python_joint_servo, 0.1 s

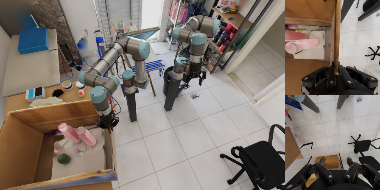R joints -137 -100 85 -95 -74 -36, -479 -56 478, -42 6 -91, -14 -99 1, 87. L joints 229 -84 79 -95 -83 -34, -545 535 378, -21 2 -98, -11 -99 0, 14. Camera -933 462 1247, 53 -19 -82, -33 -94 0
right.servo_j([-2.399, -1.746, 1.491, -1.663, -1.299, -0.636])
right.gripper.move(0.087)
left.servo_j([3.993, -1.464, 1.384, -1.660, -1.447, -0.599])
left.gripper.move(0.014)

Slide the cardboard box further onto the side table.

right.gripper.move(0.088)
left.servo_j([3.955, -1.454, 1.370, -1.656, -1.442, -0.654])
left.gripper.move(0.000)
